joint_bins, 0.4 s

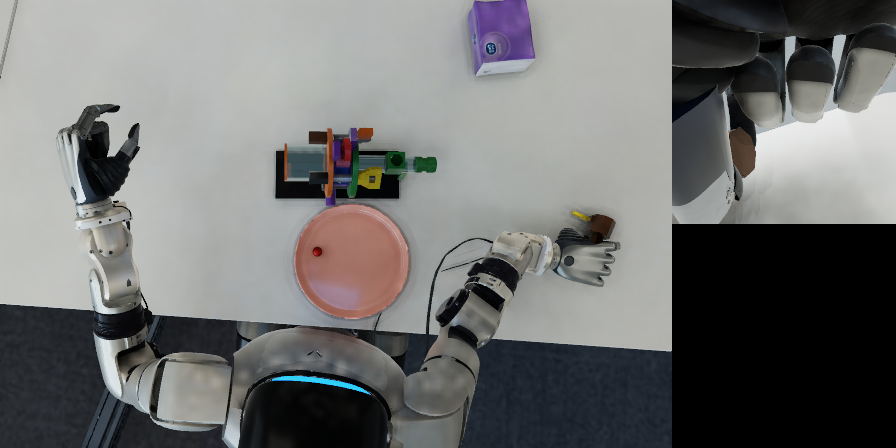R joints -29 -21 -32 58 -33 45 -51, 268 -434 16, 41 -43 -80, 22 90 -38, 20, tips -11 -81 123, -12 -113 123, -1 -82 78, 13 -84 74, 29 -88 66. L joints 11 38 27 -25 -2 16 2, 305 279 265, 80 -60 3, 49 67 56, 24, tips 21 72 133, 19 108 131, 20 80 83, 32 82 74, 44 86 63. Camera 132 -11 899, 12 2 -99, 13 -99 0

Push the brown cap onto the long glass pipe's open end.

148 135 150 50 115 181 169 0 128 128 128 128 128 128 128 128 128 128 128 128 128 128 128 128 128 128 128 128 128 128 78 128 128 128 128 128 128 128 128 128 128 128 128 128 128 128
